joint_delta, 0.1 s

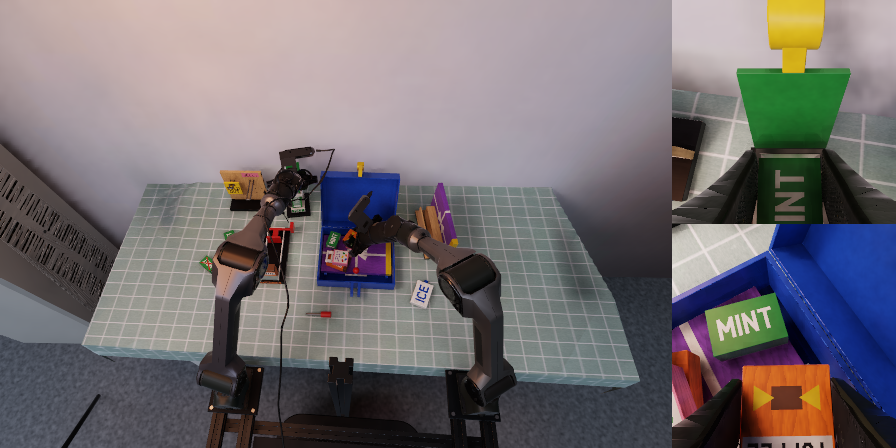R joints 28 120 -75 48 23 -70, 408 4 61, 32 51 -80, 84 -53 0, 44. L joints -15 128 -106 20 38 -37, 566 184 124, 61 7 -79, 13 -99 1, 32. Camera -126 20 1053, 50 3 -86, 2 -100 -2

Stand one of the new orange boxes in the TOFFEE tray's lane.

R499475482448531557495 L500500500500500500495
